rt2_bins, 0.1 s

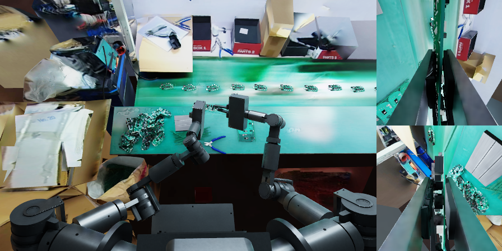R 618 -123 190, 47 77 -44, -65 -4 -76, 10. L 605 -53 200, 79 -26 -55, 56 -4 83, 7. Camera 16 39 1266, 42 -1 -91, -2 -100 0

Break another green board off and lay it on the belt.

0 129 128 129 121 131 134 255 127 128 127 128 128 128 255
